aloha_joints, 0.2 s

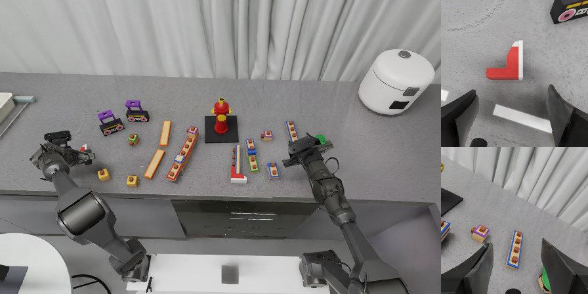R joints 7 60 -40 -1 2 -24, 351 -244 172, 94 12 -32, 26 -87 42, 54. L joints 45 91 -72 -19 48 43, 315 539 73, 48 19 -85, 23 -97 -9, 79. Camera -145 11 870, 55 1 -83, 3 -100 0
[0.791, 1.586, -1.249, -0.333, 0.833, 0.751, 0.80, 0.129, 1.047, -0.691, -0.024, 0.035, -0.416, 0.54]

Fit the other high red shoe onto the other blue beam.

[0.842, 1.617, -1.248, -0.440, 0.769, 0.808, 0.80, 0.129, 1.047, -0.691, -0.024, 0.035, -0.416, 0.56]
